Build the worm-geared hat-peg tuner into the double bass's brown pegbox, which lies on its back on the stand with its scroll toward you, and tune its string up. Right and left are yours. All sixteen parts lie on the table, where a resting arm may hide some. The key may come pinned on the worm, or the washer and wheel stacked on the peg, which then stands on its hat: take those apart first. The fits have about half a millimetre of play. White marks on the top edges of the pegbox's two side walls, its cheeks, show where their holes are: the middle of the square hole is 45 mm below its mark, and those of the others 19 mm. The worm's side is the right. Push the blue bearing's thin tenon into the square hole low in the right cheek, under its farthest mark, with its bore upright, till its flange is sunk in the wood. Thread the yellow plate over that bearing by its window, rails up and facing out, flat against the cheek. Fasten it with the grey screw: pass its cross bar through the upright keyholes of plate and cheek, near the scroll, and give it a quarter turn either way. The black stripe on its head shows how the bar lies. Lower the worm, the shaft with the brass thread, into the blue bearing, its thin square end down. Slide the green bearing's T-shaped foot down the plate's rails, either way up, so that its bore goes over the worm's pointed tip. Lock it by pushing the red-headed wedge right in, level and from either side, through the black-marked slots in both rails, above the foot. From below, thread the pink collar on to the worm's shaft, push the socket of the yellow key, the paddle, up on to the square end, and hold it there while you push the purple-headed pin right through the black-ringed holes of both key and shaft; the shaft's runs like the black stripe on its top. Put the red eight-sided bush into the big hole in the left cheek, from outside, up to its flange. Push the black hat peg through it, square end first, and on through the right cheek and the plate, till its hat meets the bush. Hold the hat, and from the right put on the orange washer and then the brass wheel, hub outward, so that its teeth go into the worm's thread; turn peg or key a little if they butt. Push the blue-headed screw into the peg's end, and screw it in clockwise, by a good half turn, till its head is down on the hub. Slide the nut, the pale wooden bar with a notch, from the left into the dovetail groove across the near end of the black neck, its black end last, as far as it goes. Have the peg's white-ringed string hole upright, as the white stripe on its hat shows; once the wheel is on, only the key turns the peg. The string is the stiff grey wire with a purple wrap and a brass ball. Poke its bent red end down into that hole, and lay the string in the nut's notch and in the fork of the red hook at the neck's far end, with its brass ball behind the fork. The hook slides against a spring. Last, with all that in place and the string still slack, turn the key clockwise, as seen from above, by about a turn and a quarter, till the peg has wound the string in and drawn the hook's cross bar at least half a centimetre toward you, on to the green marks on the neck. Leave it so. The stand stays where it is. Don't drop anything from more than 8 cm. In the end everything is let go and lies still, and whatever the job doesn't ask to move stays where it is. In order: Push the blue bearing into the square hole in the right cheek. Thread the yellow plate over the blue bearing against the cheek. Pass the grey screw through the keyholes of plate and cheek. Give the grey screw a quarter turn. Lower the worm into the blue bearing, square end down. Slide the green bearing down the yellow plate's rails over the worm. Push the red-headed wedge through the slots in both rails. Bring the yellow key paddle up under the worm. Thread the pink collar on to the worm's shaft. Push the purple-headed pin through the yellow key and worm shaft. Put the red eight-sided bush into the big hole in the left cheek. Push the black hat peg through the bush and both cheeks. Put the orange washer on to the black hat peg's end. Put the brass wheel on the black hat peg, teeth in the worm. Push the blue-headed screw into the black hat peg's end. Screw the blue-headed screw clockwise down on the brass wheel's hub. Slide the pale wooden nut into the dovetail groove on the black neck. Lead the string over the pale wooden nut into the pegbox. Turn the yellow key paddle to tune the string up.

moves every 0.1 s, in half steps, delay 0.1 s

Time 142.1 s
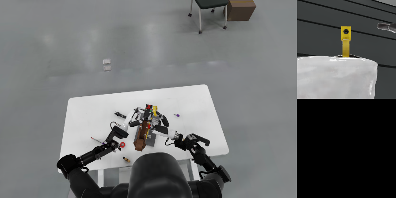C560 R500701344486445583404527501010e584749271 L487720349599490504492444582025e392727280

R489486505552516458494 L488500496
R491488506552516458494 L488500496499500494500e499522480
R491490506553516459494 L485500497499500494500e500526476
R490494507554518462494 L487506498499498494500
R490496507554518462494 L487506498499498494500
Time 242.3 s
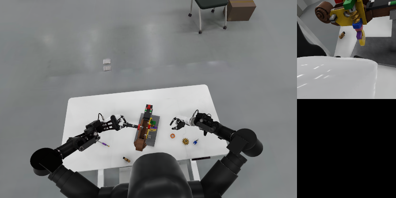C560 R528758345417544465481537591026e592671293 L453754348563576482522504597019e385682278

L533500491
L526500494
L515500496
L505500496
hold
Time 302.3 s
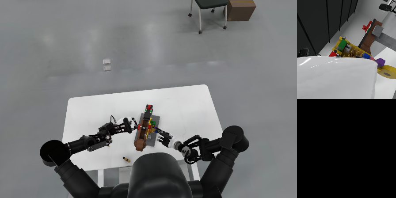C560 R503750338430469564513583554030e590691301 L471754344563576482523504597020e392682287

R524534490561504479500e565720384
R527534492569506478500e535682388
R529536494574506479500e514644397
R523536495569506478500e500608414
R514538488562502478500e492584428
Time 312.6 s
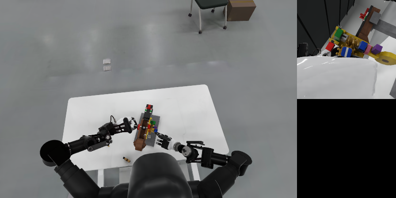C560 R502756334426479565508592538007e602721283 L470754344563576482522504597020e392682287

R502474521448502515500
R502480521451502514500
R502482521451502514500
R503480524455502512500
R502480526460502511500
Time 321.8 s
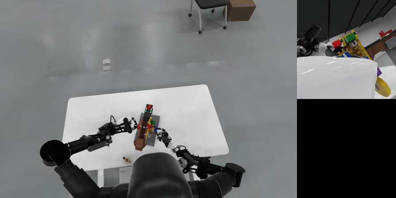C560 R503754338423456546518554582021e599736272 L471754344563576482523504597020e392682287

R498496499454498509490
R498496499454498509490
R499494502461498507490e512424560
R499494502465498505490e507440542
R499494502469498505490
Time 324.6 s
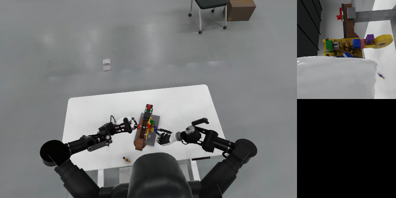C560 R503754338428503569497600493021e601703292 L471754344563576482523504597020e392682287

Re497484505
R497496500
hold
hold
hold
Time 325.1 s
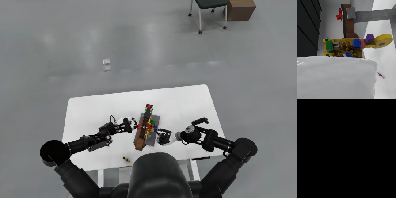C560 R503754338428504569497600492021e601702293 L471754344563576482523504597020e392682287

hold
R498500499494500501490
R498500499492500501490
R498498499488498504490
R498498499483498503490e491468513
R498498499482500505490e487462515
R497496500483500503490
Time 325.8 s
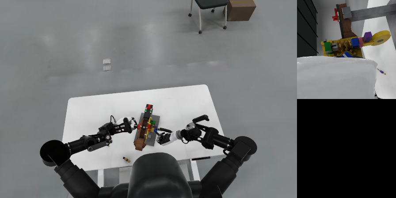C560 R503754338427509568495598482021e600699294 L471754344563576482523504597020e392682287

R498498499483500503490
R498498499486498502490
R498498499488500504490e488474511
R498498499490500503490e488468511
R497496500
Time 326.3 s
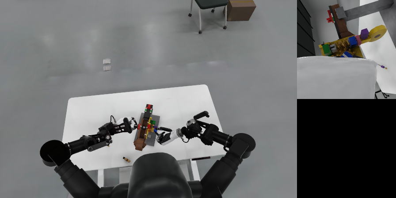C560 R503754338427515567492595470021e597695296 L471754344563576482523504597020e392682287

hold
hold
hold
R498500499500500500527
R498500499500500500527
R498500499498500499518
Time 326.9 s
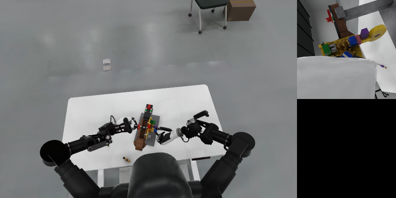C560 R502754338427515566492595469030e597693297 L471754344563576482523504597020e392682287

R505500503498502499505
R505502503
R503502502
hold
R524498490
R547496479
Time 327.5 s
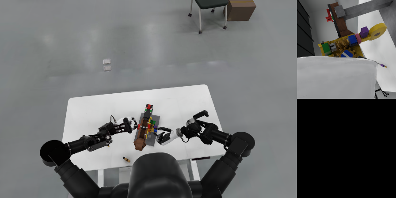C560 R503754337427516566492595469039e597692296 L471754344563576482523504597020e392682287

R556496476
R559496475e528470456
R536498487e515476476
R507486505
R499494502
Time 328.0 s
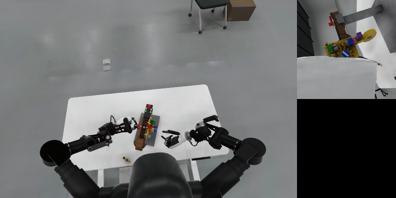C560 R514753332427516567492595468039e603688289 L471754344563576482523504597020e392682287

hold
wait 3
L500500500506498499490
L500500500512498496490
L500500500512500496490
L497500500511500495490
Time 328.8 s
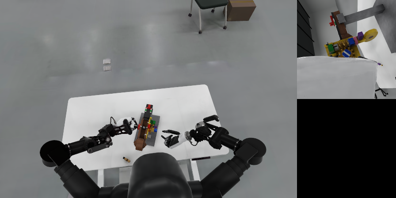C560 R514753333427516566492595469039e603688288 L471754344563576486522500598020e391682287

L499500502507500497490
hold
hold
hold
L499498502500500500520
L499498502500500500520
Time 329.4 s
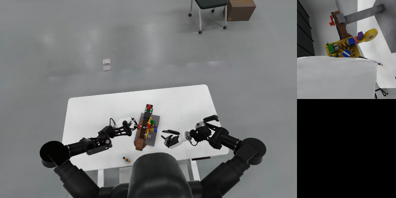C560 R514753333427516566492595469039e603688288 L471754344565575489522495597020e390683286

L499500502500500500512
L495498507
L497498505
L497500505
L496500502
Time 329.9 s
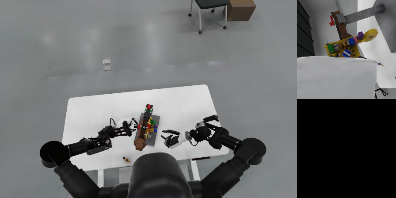C560 R514753333427516566492595469040e603688288 L471754343565575488523495597031e390683286

hold
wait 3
L479480502
L459462503502502501500
L453498479506508502500
L456546452507514505500
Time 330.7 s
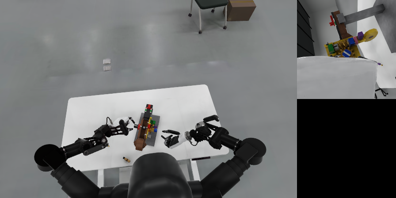C560 R514753333427516566492595469040e603688288 L466751343564576488525494597031e387682282

L456584430501518508496
L459590427503518507500
L460594425499518509500
L461596423498520510500
L462590429498522510494
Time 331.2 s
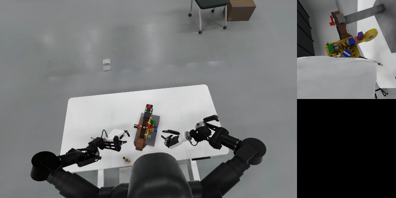C560 R514753333427516566492595469040e603688288 L455771326555581481542493591031e382687275

L462588432496520512494
L467578440495518514500
L474570443492518511500
L479556453494518508500
L482550460494516508500
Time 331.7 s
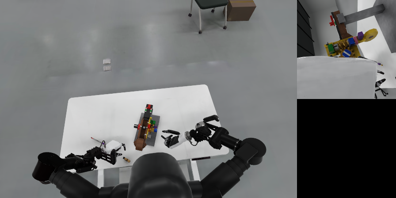C560 R514753333427516566492595469040e603688288 L447790311542586470557501582026e381693276

L489528478497508505500
L499510492e496508495
hold
hold
hold
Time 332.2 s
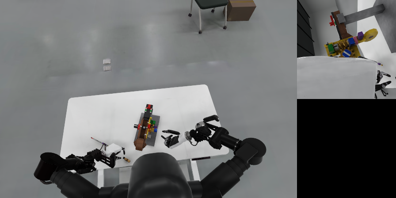C560 R514753333427516566492595469040e603688288 L445795307538586466562504579026e381696277

hold
L501516496
L503530495
L507534493
L507534493
L506526495
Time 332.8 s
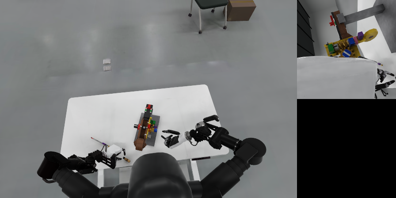C560 R514753333427516566492595469040e603688288 L445801306538586466561504579026e382699278

L506520495
L504510498e497516493
L503504500e494510491
L497502500500500500476
L497502500500500500476
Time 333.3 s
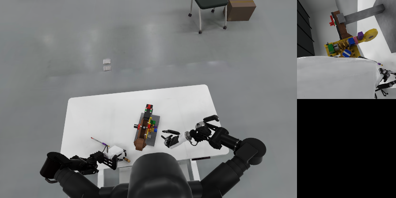C560 R514753333427516566492595469040e603688288 L447804306538586466562504579019e383703279

L500500500500500500492
L501500498498500499492
L500500500498500499492
hold
hold
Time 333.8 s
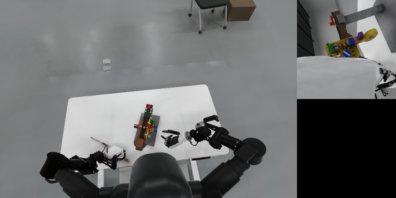C560 R514753333427516566492595469040e603688288 L446804306538586466562504578011e383703278

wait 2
L499474504
L498448510
L498446540503494502492
L501456562504490505492
L502468560504492505492
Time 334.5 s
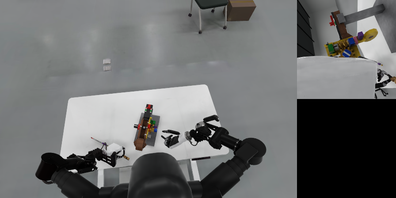C560 R514753333427516566492595469040e603688288 L446796310538586466560505580011e382697277

L503470561505492503492
L504470567502490504492
L506468571502490504492
L505478548503494502492
L506476543503494502492
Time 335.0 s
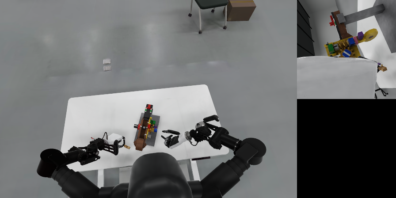C560 R514753333427516566492595469040e603688288 L447789325538587470553506585011e384694280

L507470556502492504492
L510462569505492503492
L506476543503496502492
L508470547503494502492
L512458567500490503492
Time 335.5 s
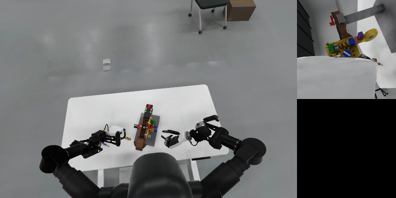C560 R514753333427516566492595469040e603688288 L448782337539588474547505588011e386691283

L516448575503490502492
L515452565504492501492
L511474537
L504492512
hold
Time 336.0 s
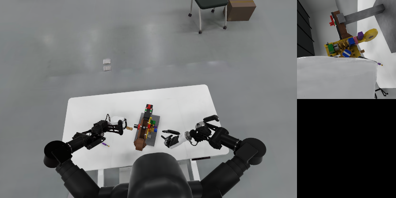C560 R514753333427516566492595469040e603688288 L451773350540589478541504591011e390689287

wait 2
L514480512
L530460524498498499492
L548440536499496494492
L551436539499496494492
L550436537501498496492
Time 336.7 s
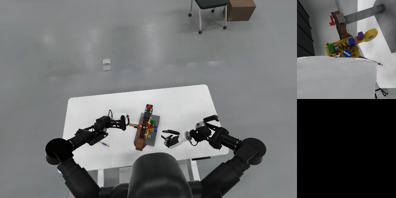C560 R514753333427516566492595469040e603688288 L457765355543587477539506592011e394686290

L545440537501498496492
L541450532501498496492
L536456528500498497492
L520474514
L508490506
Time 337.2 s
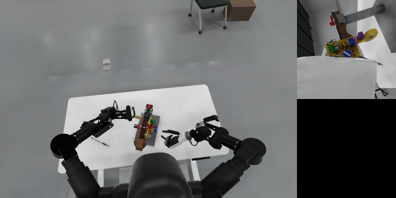C560 R514753333427516566492595469040e603688288 L467752362546586477537505593011e400682294

hold
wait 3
L507498500
L514498498499500502492
L513498499
L507498500
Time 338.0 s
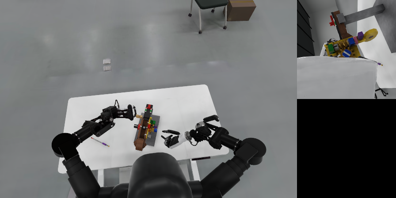C560 R514753333427516566492595469040e603688288 L469752362546586477537506593011e401682295

hold
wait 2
L506498499
L514498498
L517498497
L515500496
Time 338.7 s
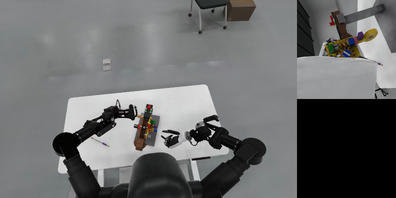C560 R514753333427516566492595469040e603688288 L471751362546586477537506593011e402682296

L510500497
L506500499
L503498500
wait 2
L512500496
L523500495
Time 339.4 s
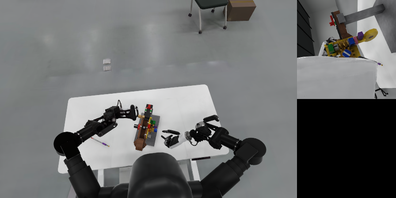C560 R514753333427516566492595469040e603688288 L473751362545586477537506593011e403682297

L532500493
L536500491
L537498489
L538498485
L529498486498504496493
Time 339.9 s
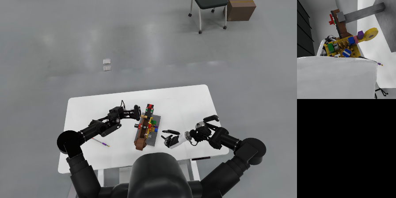C560 R514753333427516566492595469040e603688288 L477751362545587478534506594011e406681298

L522498486498506496493
L518500488500506497493
L516500487
L516500487
L515500489
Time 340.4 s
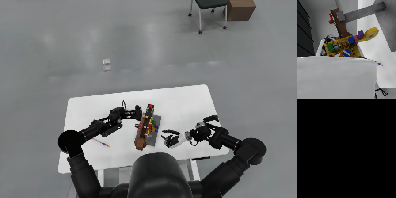C560 R514753333427516566492595469040e603688288 L479751362545587479535505594011e407681299

L515500489
L515500489
L515500489
L515500489
L515498489
L515500489
L515500489
L519500491498508496493
L522500493498510496493
L527498492498508496493
L530498489500506497493
L525498488500506497493
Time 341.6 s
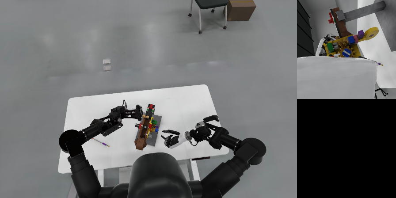C560 R514753333427516566492595469040e603688288 L479752362544587477537506593011e408682299

L520498489
L517498490
L517498490
L517498490
L517498490
L517498490
L517498490
L517498490
L517498490
L515498489
L515498489
L517498490
L502498494
L485498497
L469498503
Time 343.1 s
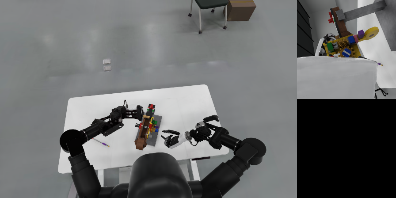C560 R514753333427516566492595469040e603688288 L481752361545586476538506592011e408682299

L455498512
L451498517
L452498520
L464500516
L479500512
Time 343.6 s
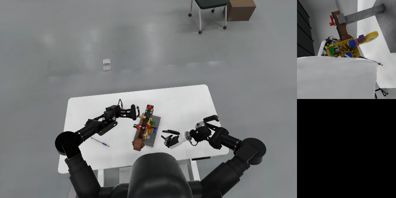C560 R514753333427516566492595469040e603688288 L473751362545585474541506591011e404682297

L495502504
L496502502
L496502502
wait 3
L494502498498494499493
L490502498498490496493
L491502496498488496493
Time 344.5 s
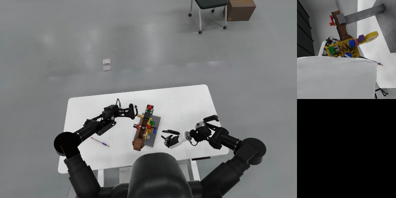C560 R514753333427516566492595469040e603688288 L471751364546585476537505593011e403682296

L496502492496488495493
L500500493498492496493
L501500496
hold
hold
